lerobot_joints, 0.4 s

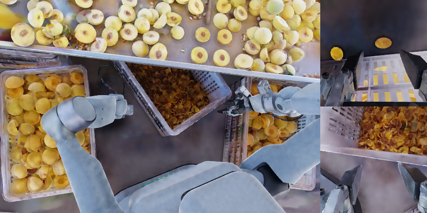R joints -93 -38 -15 115 102 16 -31, 227 -363 318, 22 50 -84, 39 -83 -39, 52. L joints -19 -86 123 -76 -54 33 19, 404 126 72, 7 19 -98, -94 35 0, 51. Camera 210 131 1455, 10 -20 -97, -36 -92 16
{"right_j1.pos": -93.5, "right_j2.pos": -38.1, "right_j3.pos": -15.1, "right_j4.pos": 114.9, "right_j5.pos": 102.0, "right_j6.pos": 15.9, "right_j7.pos": -31.2, "right_grip.pos": 51, "left_j1.pos": -19.0, "left_j2.pos": -86.0, "left_j3.pos": 122.7, "left_j4.pos": -76.4, "left_j5.pos": -53.9, "left_j6.pos": 32.6, "left_j7.pos": 19.0, "left_grip.pos": 50}

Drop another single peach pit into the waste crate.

{"right_j1.pos": -93.5, "right_j2.pos": -38.1, "right_j3.pos": -15.1, "right_j4.pos": 114.9, "right_j5.pos": 102.0, "right_j6.pos": 15.9, "right_j7.pos": -31.2, "right_grip.pos": 51, "left_j1.pos": -18.8, "left_j2.pos": -85.8, "left_j3.pos": 123.1, "left_j4.pos": -76.2, "left_j5.pos": -54.1, "left_j6.pos": 32.8, "left_j7.pos": 18.7, "left_grip.pos": 51}
